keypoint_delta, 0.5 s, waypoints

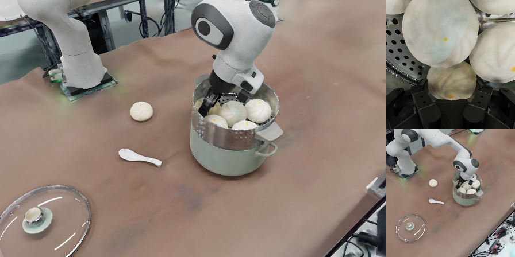R 48 564 629, -31 94 15, -45 0 -89, 69. Camera 718, 1 72 69, 100 -1 0

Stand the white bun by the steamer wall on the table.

R500458500482500465517501535
